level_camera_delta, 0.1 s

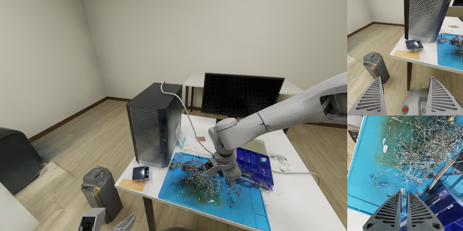R 266 613 416, 30 95 8, -24 -1 97, 14. L -209 574 261, -2 65 76, 100 1 2, 119. Base. Camera 641, 0 50 87, 100 0 0

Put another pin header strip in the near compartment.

R500503500500500500501 L500500500500500500500 B500500500
